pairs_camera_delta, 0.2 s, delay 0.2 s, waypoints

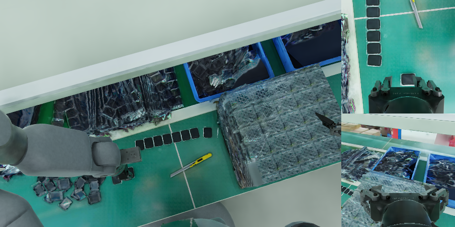R 419 -32 865, -45 -50 74, 82 -56 12, 102. L -136 181 1115, 14 24 96, 18 95 -26, 49. Camera 1157, 0 -26 -97

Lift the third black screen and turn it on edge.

L: position x=+14 y=-48 z=+12 rotation rx=+0.6 ry=+0.5 rz=+2.6 grip=+1
